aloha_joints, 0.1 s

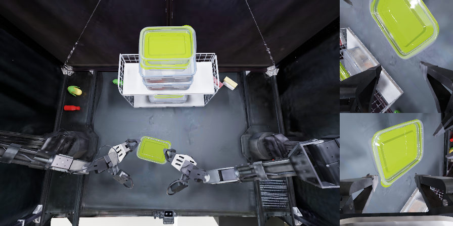R joints 18 9 29 -68 33 8, -33 -2 88, 33 65 -69, 30 61 73, 56. L joints -23 -16 57 66 38 -15, 2 156 96, 36 -61 -71, -35 61 -71, 59. Camera -3 -3 771, 22 0 -97, 0 -100 0
[-0.402, -0.271, 1.001, 1.151, 0.660, -0.254, 0.99, 0.306, 0.166, 0.501, -1.182, 0.582, 0.144, 0.93]

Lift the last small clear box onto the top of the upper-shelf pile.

[-0.394, -0.248, 1.020, 1.182, 0.649, -0.286, 0.99, 0.304, 0.174, 0.507, -1.203, 0.576, 0.167, 0.93]
